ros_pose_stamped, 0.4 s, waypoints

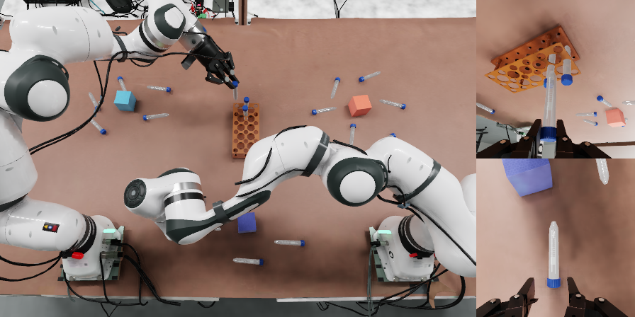R 48 182 59, -6 -24 -97, -98 22 0, 42. L 499 44 205, -39 -62 -68, 86 -51 -2, 21. Camera -91 18 1045, 35 1 -94, 0 -100 -1
right_pose: {position: {x: 0.0477, y: 0.1821, z: 0.0589}, orientation: {x: 0.621, y: -0.773, z: 0.078, w: 0.100}}
right_gripper: {position: 0.0419}
left_pose: {position: {x: 0.4989, y: 0.0439, z: 0.2045}, orientation: {x: 0.796, y: 0.456, z: -0.353, w: 0.187}}
left_gripper: {position: 0.0206}

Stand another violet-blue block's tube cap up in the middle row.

right_pose: {position: {x: 0.0449, y: 0.1804, z: 0.0288}, orientation: {x: 0.613, y: -0.780, z: 0.074, w: 0.099}}
right_gripper: {position: 0.0417}
left_pose: {position: {x: 0.5053, y: 0.0433, z: 0.1650}, orientation: {x: 0.795, y: 0.454, z: -0.353, w: 0.194}}
left_gripper: {position: 0.0000}
